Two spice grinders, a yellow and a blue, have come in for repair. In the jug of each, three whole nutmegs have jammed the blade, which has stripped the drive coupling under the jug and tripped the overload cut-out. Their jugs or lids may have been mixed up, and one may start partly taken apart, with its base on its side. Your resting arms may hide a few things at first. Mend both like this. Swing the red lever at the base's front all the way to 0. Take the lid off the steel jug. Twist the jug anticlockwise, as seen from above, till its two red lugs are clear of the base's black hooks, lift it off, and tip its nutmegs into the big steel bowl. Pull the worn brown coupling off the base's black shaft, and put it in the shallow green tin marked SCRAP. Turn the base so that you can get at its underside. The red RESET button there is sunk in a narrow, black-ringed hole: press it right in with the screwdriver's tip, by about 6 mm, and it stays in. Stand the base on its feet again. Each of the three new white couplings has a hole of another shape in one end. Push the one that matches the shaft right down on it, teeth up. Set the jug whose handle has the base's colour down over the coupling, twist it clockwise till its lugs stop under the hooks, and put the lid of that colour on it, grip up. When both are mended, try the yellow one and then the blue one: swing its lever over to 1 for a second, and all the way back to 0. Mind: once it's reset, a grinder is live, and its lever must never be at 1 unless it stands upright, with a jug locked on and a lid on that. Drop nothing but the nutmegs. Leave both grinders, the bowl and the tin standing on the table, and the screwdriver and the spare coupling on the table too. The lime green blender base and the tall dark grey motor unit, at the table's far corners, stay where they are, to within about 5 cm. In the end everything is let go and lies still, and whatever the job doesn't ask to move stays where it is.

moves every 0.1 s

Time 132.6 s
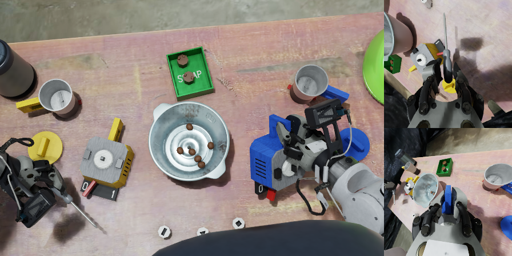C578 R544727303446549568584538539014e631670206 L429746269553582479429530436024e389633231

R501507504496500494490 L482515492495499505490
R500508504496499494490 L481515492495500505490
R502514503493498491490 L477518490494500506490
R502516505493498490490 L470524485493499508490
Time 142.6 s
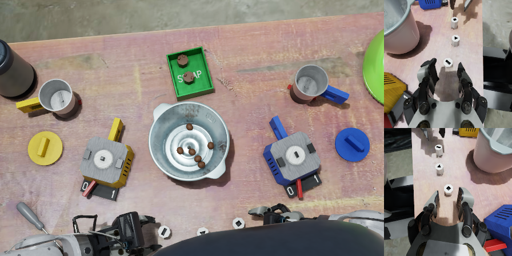C578 R530758252415551511513501599044e631671211 L483758247583551522526499403045e390659216

R491512502501500500500 L507513501501500500500
R493510502 L505510501
R494509501 L505509502
R495508501 L505508502
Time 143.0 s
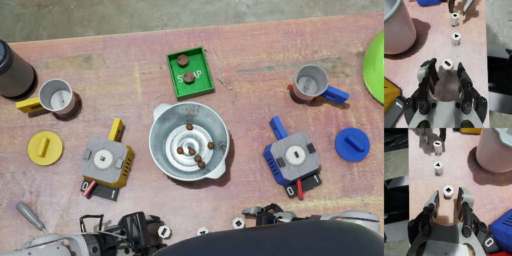C578 R527762252415551511513500599044e627676211 L485763248583551523526500403045e393662217

R496505501 L503505501
R497505501 L502504501
R497505501 L502505501
R497506501 L504506502
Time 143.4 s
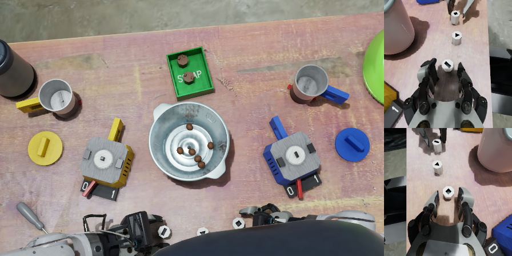C578 R526764252415551511513500599044e626677211 L486765248583551523526500403045e394664218

R496506501 L504506501
R497504500 L502504501
R499501500500500500460 L501502501500500500460
R500500500500500500460 L500500501500500500460
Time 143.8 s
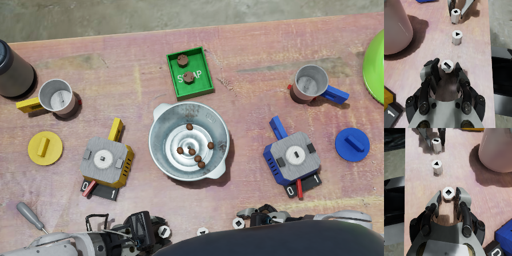C578 R525766252415551511513500599030e625679211 L487766248583551523526500403030e395666218

R500500500500500500468 L500499501500500500467
R501500500500500500474 L500500501500500500474
R501500500500500500474 L500500501501500500474
R501501500500500500474 L499500501501500500474
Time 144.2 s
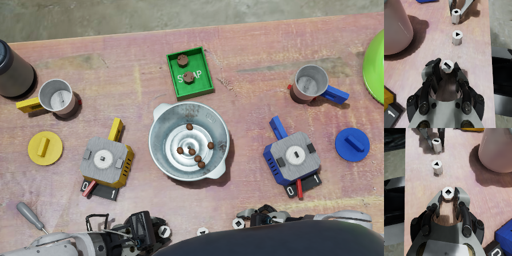C578 R525766252415551511513500599027e625679211 L487766248583551523526501404027e395665218

R501501500
hold
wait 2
R500489500 L500486500499500501490
R501477500500500498490 L500473500
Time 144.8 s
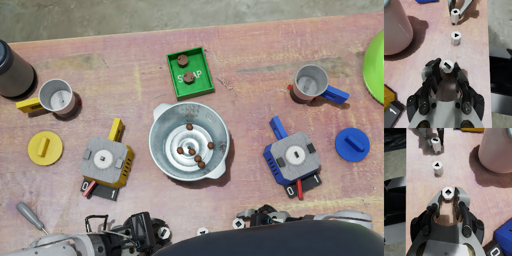C578 R524763252415552511513501599027e626678211 L487763247583552522526500403027e394663218

R502480501501499493490 L500463503497499505490
R504491501502498489490 L499462504494499510490
R502495501502498493490 L501471505496499507490
R503497502502498491490 L499471506495499508490
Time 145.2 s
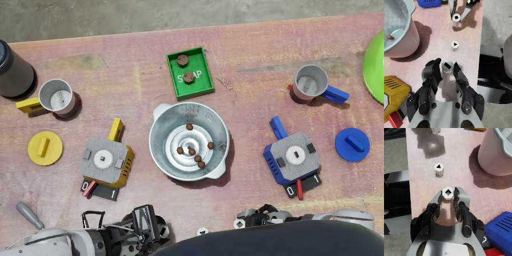C578 R526761252422562510511497599027e629674212 L486752247576562519528495404027e388654216

R505502502502497485490 L494470504492499513490
R503500503502496484490 L498474507482486505490
R502499502502496484490 L501488505472472496490e497500490
R498498501515482489490 L499499501467467494490e499506488
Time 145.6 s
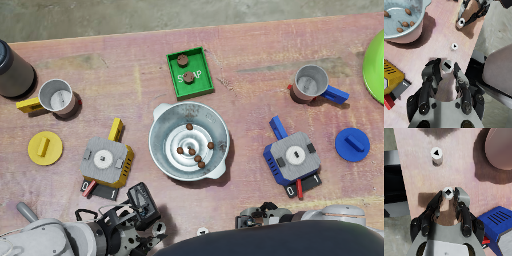C578 R528762253437577509500488599027e628674214 L485744249570570516551467421027e385649213

R495496500527467494490 L500500499466466494490
R499498500530462494490 L499500500467467494490
R502499500531462493490 L500500499467467494490
R501499501531462494490 L500501499466467494490
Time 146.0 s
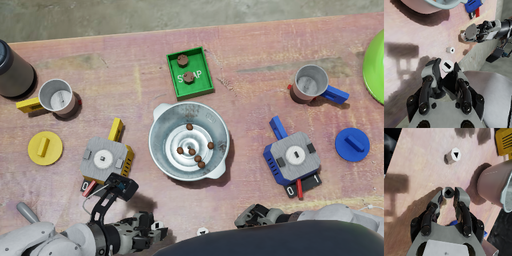C578 R527762253438578510450451571027e629672219 L486744249569570516572434479027e385651210

R501499500531462494490 L500500499466467493490
R502499501531462494490 L500500500467467494490
R502500500531462494490 L499500500467467494490
R502500501531462493490 L500499499467467494490e500507487
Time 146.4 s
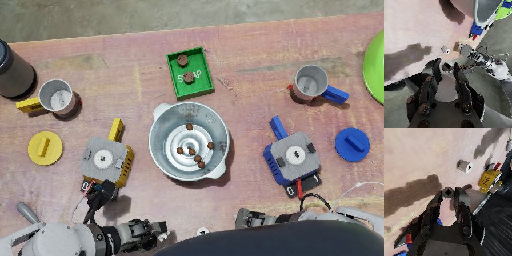C578 R527761254437577511423436506027e629669225 L485744250569570516558433546027e385652208

R503500500531462493490 L500500500467467494490e501508486
R502499501531462494490 L501499500467466493490
R503500501531461493490 L501499500467467493490
R504499504537455492490e438433628 L501500499467467494490
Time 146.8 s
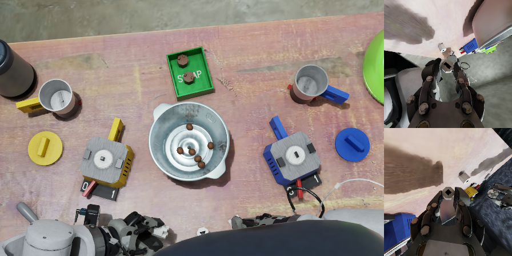C578 R525761253436576511427444460026e627664238 L485744250569570516522458588027e385654204

R511500506544447489490e401424636 L501500499467467494490
R522502509549442486490e376422625 L501514498478480502490
R534504514552439484490e358425603 L500530500489493510490
R538503519544449485490e378438569 L502524501495498509490
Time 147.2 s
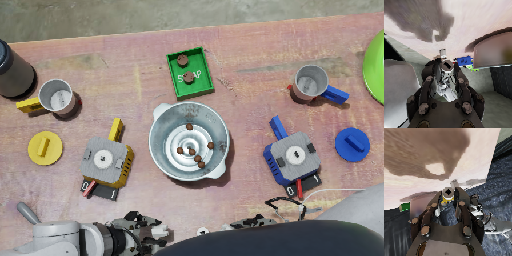C578 R522761250434574511460478411026e597649271 L484752250562578512492490599027e388660204

R532502520528464483490e404451538 L502521501495499508490
R517502511510482483490 L501524501495499508490
R501500498501493488490 L501522502496499507490e513519503
R499503498500497493490e468492502 L501518500497499505490e511515500
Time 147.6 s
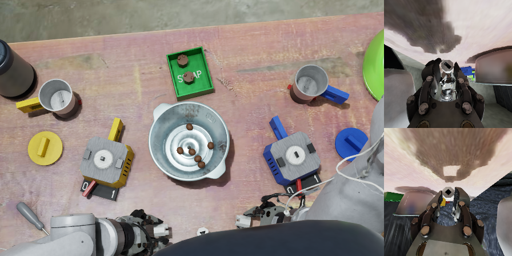C578 R528762255447584510481500402026e572637279 L484761250553585508492496600027e393666206

R498505499500499496490e468498500 L501515500498499503490
R500507497500498497490 L501512500498499503490
R500506498500498498490 L501510500
R500507498e481503498 L502507499
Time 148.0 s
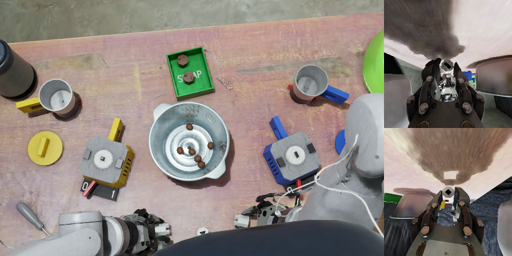C578 R528764255450586510483501401026e564637278 L484765250550587507491498600027e395670207

R500507498e479505498 L500507499
R500508496 L501507499
R500508496 L501507499
R500508497 L501506499
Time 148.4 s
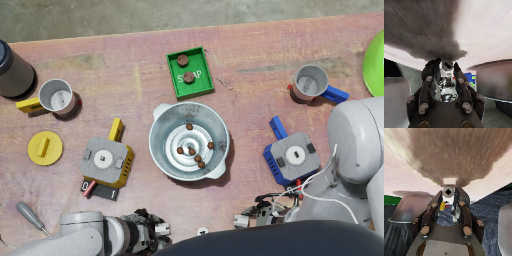C578 R528767255450586510484502401026e559639277 L484768251550587507491498600027e396671207

R500505497499500500521e492504498 L501504499500500500520
R500502497499500500521e492502499 L501502498500500500520
R500501497499500499518 L501501498500500500517
R500501498
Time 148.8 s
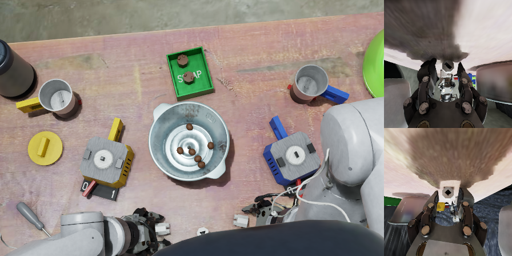C578 R528768255450586509483501401045e558639277 L484768250550587507491498600045e396671207

R500501498
R499500498
R499500498
R499500498
R500500498
R500500498
R499500498
R499500498
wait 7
R504485499 L496486500
R508469498 L492471499
R514468502501504500500 L499469502500502502500
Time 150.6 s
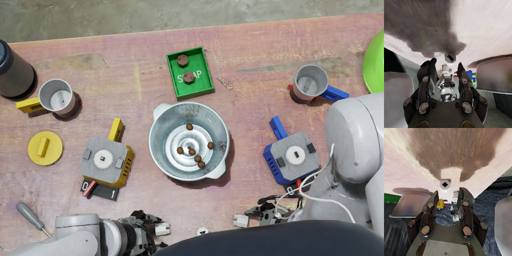C578 R530761253450586509483500401045e559634278 L483762249549587506491499600045e394669207

R519475504501508500500 L510474505501503503500
R523488503500512500500 L526484507501504503500
R523496504501514500500e519502502 L534493507501506505500
R521500503500513500500e517505501 L534496506501506505500
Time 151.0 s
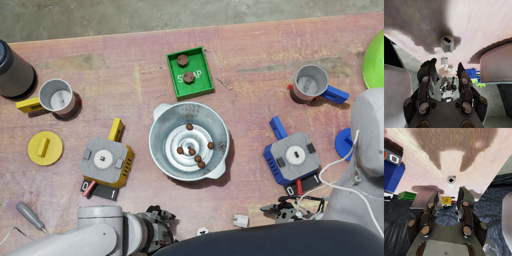C578 R537756255452586517468501405045e566631279 L492757251543590503498498600045e399673212

R521501500499512499500 L534497505501506504500
R522500502500514499500 L535498505500506505500
R521500501500513500500 L536498506500506505500e535523516
R522501500500513500500 L536498506501506505500e538521515
